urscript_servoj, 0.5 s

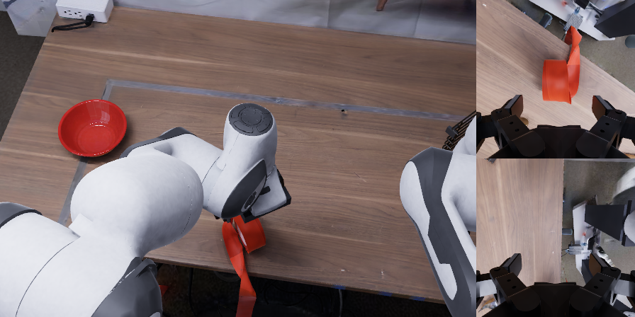R joints 0 -41 -1 -153 1 112 44, 327 -253 315, -1 2 -100, -100 0 1, 85. L joints -19 -10 -6 -153 -1 144 79, 378 82 162, 1 0 -100, -54 84 0, 85. Camera -139 32 1241, 50 7 -86, 13 -99 0
servoj([-0.0019, -0.7177, -0.0191, -2.6784, 0.0097, 1.9523, 0.7696]) # right
rq_move(0) # right
servoj([-0.3251, -0.1714, -0.0966, -2.6727, -0.0123, 2.5100, 1.3718]) # left
rq_move(0) # left

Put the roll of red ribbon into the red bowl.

servoj([-0.3316, -0.1292, -0.0980, -2.6665, -0.0137, 2.5383, 1.4110]) # left
